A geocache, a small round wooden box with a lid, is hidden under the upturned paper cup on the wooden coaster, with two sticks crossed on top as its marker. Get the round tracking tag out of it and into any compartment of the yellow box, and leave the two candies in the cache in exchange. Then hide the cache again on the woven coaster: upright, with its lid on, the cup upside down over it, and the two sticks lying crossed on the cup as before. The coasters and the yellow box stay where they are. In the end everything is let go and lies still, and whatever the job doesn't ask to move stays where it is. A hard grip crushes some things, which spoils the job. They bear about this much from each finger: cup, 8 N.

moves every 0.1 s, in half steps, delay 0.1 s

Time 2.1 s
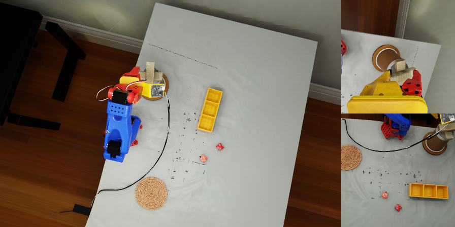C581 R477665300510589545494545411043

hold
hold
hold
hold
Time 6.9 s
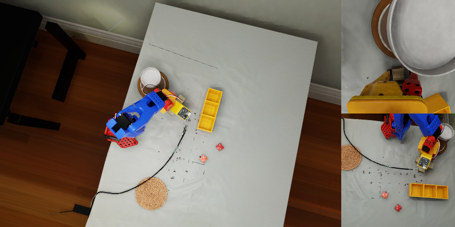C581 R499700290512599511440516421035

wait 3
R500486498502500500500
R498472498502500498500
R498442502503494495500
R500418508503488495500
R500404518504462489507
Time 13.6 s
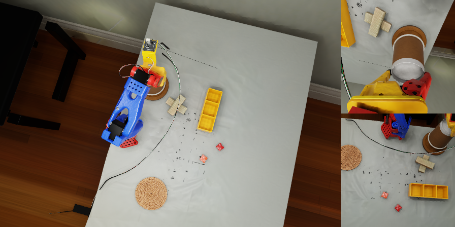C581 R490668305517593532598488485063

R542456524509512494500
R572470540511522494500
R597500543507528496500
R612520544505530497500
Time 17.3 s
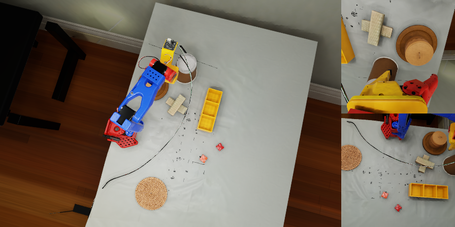C581 R497681307511598517595495469074

R495500503
R497500503
R497500505
R495500503
R497500503
hold
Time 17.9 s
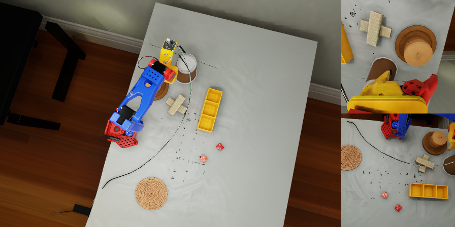C581 R497682307511598517595495470074

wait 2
R484502491498494500500
R470504482500490500500
R471520482500490500500
R478536484500492500500
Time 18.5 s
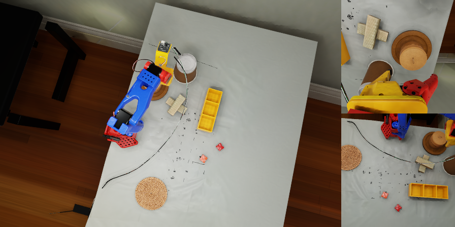C581 R493683306510598517596495474074

R485544489
R495540495498498500500
R493522497498496500495
R487506499498494500495
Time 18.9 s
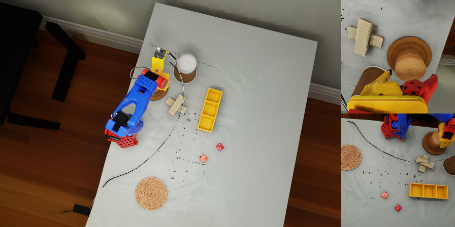C581 R491690304510598518597494476074

R492500502500494500489
R498500500500498500489
R500500500500500500489
R500500500500500500489
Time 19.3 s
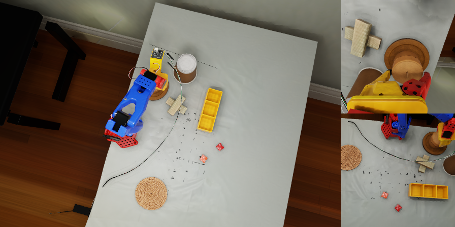C581 R489690304509598517598495479061

R500500500500500500489
R500500500500498500495
R500500500500500500495
R500502500500500500495
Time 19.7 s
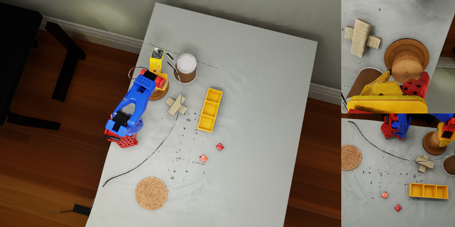C581 R489690304509598518598495479059

R500500500500500500505
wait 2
R500494500
R500486500
R511478494500506500500
R523474491502514500500
R554480468502538500500
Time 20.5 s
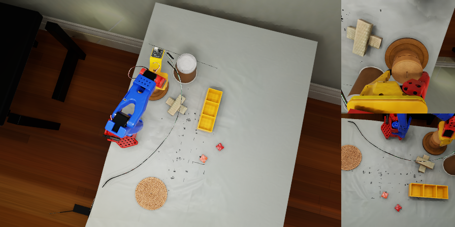C581 R490688304509598517597495477059

R580488444502558500500
R586496416502574500500
R583500400502580498500
R567502385500582500500
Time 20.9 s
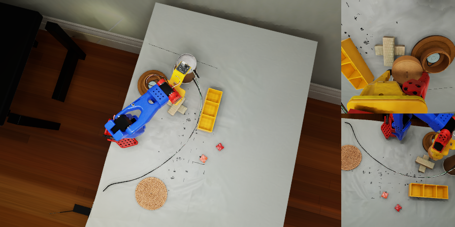C581 R505686291517598513579494439059

R553504376500582500500
R531504369500584500500
R514502366500582500500
R492502367500584500500
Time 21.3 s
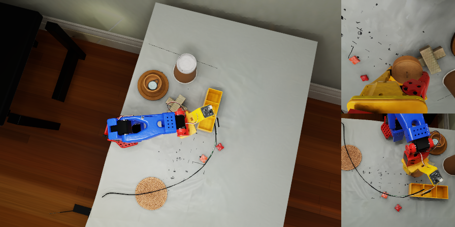C581 R514687265519598501531495405059

R476504368500584498500
R456520379500580500500
R444532391500576502500
R452546429503554503500
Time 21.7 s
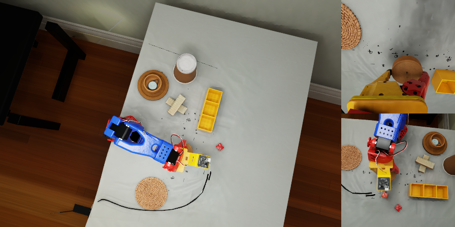C581 R509690240518598489474494404059

R464554459503534503500
R478548482503516503500
R489536494502508502500
R494518499
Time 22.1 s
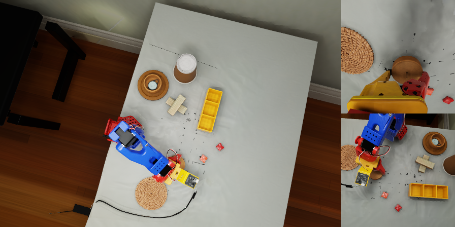C581 R503699232515598486455495411059

R494506499
R496504499500502502514
R494504499502502502511
R494504499502502502508
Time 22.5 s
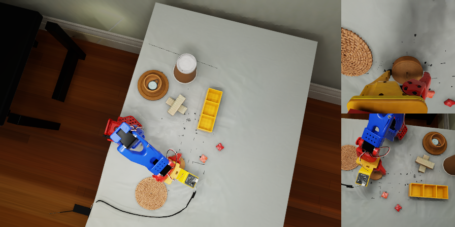C581 R503700232515598486455495411066

R496502499
hold
hold
hold
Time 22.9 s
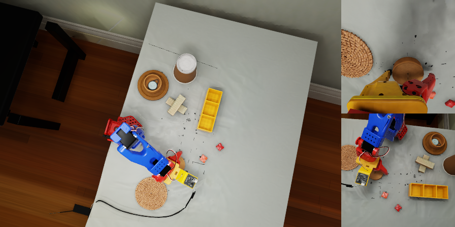C581 R503700232515598486454495412070

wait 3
R501482496500502500500
R500466492498504498500
R513454501494496493500
R521452514492486491500
R540464551488464482500
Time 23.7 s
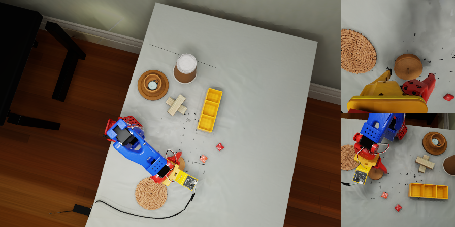C581 R503695232515598486454495411070

R557476584486444474500
R546486611490432472500
R539484623492428465500
R518486631498426464500
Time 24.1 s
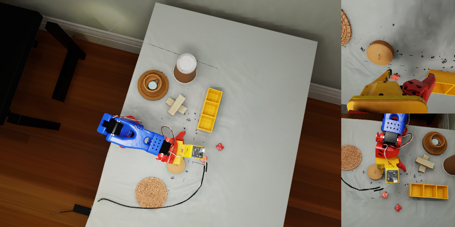C581 R512690250536593489491492401070

R501484631504424462500
R480484627508424463505
R463484624516426468505
R454488602517434474500
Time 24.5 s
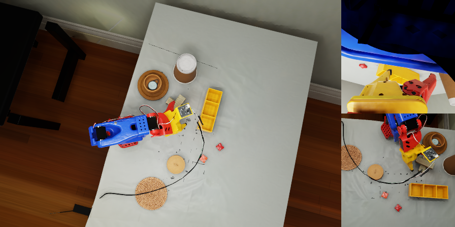C581 R510688276557580517541491409073

R450490580516444480500
R461492555514462489500
R471494537510472492500
R483498518505486497500
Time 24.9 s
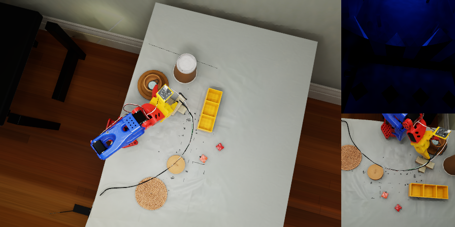C581 R503685291557569545568492427075

R493498508
R497498503
R497498503
R498498502
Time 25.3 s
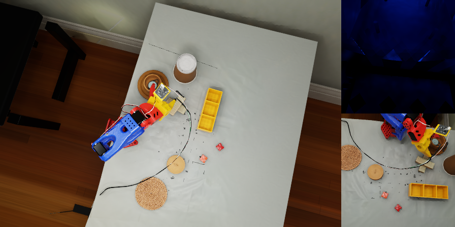C581 R502685292556568548570492429075

R499498504
R498498502
hold
hold
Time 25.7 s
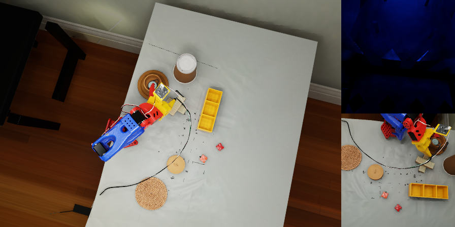C581 R501685292556568548571492430075

hold
hold
R493496516502488498500
R486494532503480497500
R465504548500462500500
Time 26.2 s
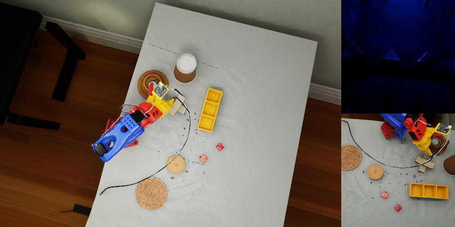C581 R500686294553568551574492433075

R448508562500450498500
R458526544498462500500
R474542520496480501500
R486544503494492501500
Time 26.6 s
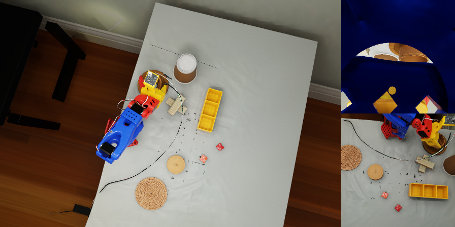C581 R492688304539566564589492455075

R495538495495498503500
R499526496
R499520496
R494508499498496500492
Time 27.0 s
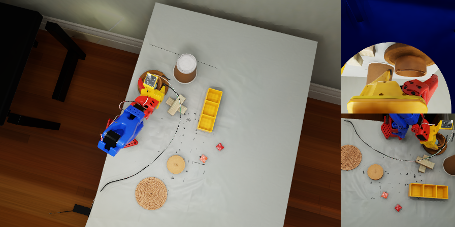C581 R491694304537567564590492457075

R488504503498492500492
R493500504500494498484
R498500500500498500484
R500502498498500500484
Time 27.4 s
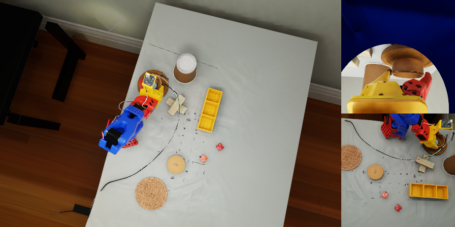C581 R490695305535567565591492459062

R500502498500500500484
R502500500500500498492
R500500500500500498492
R500502498498500500492
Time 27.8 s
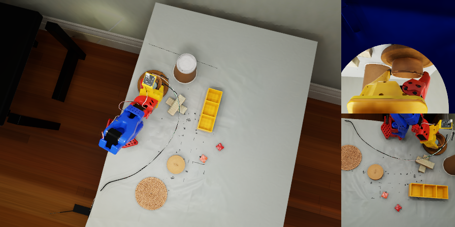C581 R490695305535567565591492459061

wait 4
R502492502
R503482503502500500490
R508470500507510503490
R514460499511518506490
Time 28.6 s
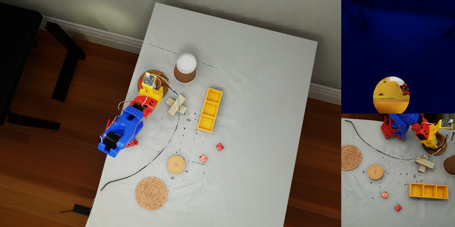C581 R489694304534570563591493459061

R528460490525544519490
R540470477531568532490
R541478473536574533490
R538484469536574533490
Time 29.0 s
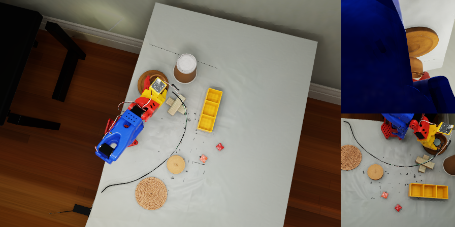C581 R495689301543567560571517431061

R546480476541572530490
R552476483545572527490
R558480483545572527490
R566480486547570527490
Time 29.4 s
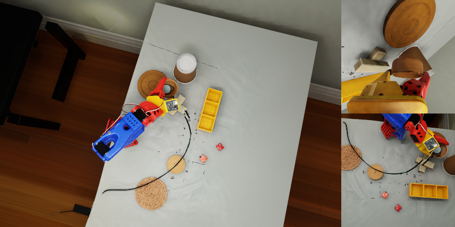C581 R503687295556564552519551416061

R577484486547570527490
R585484488548570524490
R591486485550568522490
R598484481551566520490
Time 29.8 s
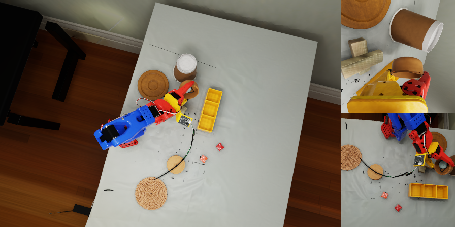C581 R518685293567561541467575443061

R588488479544558515490
R577492477539548508490
R551502481526532505490
R534506487516520501490
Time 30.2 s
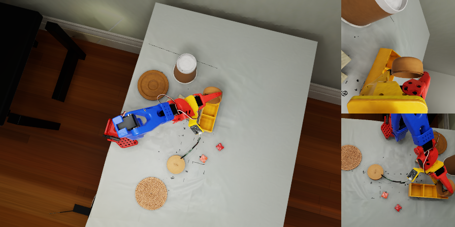C581 R534685289574560531442580484061

R519502494508510498490
R513492495505504495490
R510488498503504493490
R508490498503502495490
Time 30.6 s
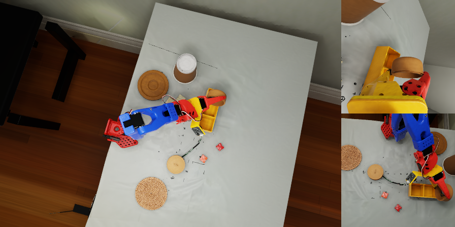C581 R536686288575559529440580490061

R508490498
R507490496
R506492499
R504494499
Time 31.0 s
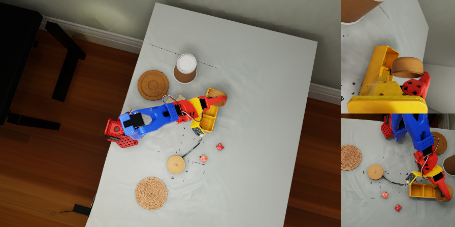C581 R537686288576559529441580491061

R502496500
hold
hold
R498502500506504501490
R496506499515508503490
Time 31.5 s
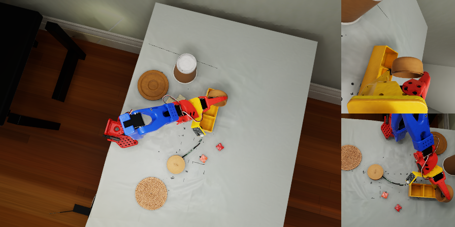C581 R537685288576558529442581493061

R494510499524514505490
R490512502530516508490
R490512502537520510490
R491510504545522511490
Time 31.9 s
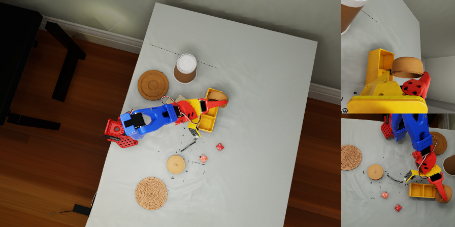C581 R537685287580552530442579518061

R488508503549524510490
R489506504552522511490
R489504506552520511490
R487504507552518511490
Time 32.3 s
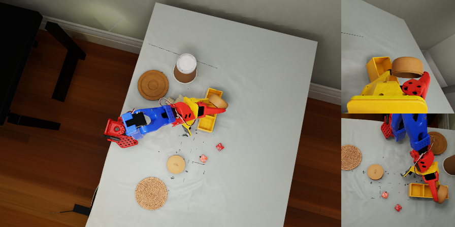C581 R537684287584543532447561559061

R487504507548516512490
R487506507541512512490
R490504508533508509490
R489508506527506511490
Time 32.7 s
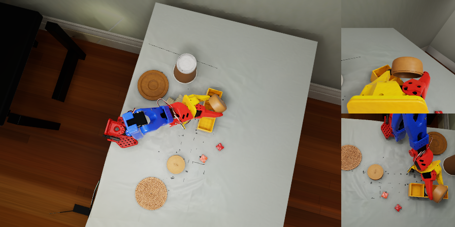C581 R536682287587534535454532583061

R489506506522504508490
R491508506516502507490
R493508506507500505490
R493510506
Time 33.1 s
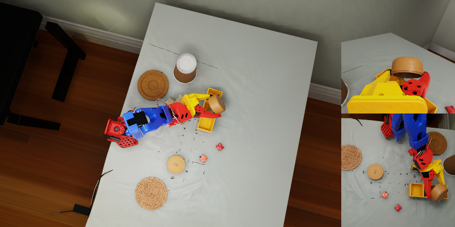C581 R536682288588530536458518589061

R493510506497496505490
R491510506497496505490
R491508504497496505490
R493510504497498505490
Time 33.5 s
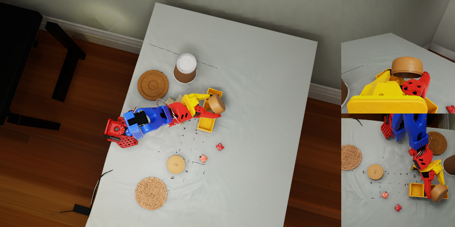C581 R536682288588531536458517589061

R497504503
R497504503
R498504500
hold
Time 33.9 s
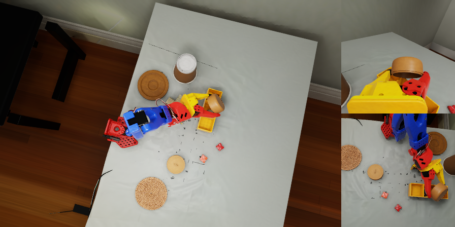C581 R535682288588531537457517588061

hold
R501490494496500501490
R502478489492502500490
R511476455472508492490
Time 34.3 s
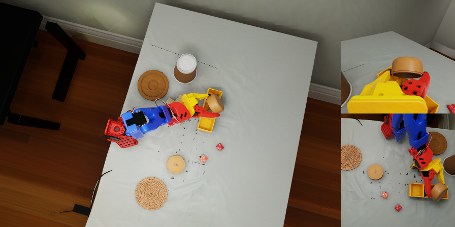C581 R535682288587533537456517588061

R516484423450514486490
R513496389433520492490
R505502372420520497490
R493506362417520504490
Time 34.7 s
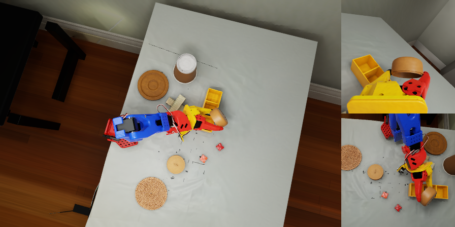C581 R537680272591539515464555576061

R481508365418520509490
R466506370419516522490
R454506373420516529490
R440506382426512536490
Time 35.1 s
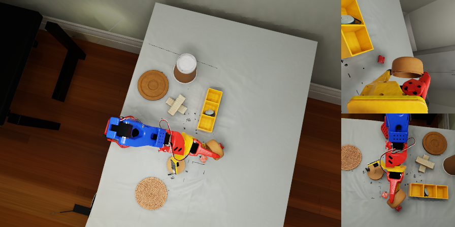C581 R532682245585548478461586533061

R429508386428512546490
R414508396436510555490
R404510404442508562490
R394508416449504568490
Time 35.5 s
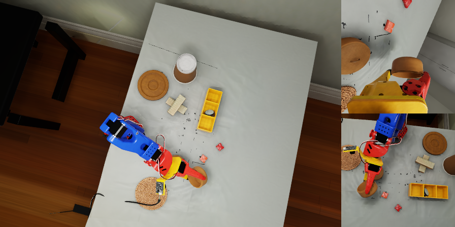C581 R516684223563557447430571491061

R384508429458502572490
R384506445467500573490
R383510460477498573490
R407520475488498558490
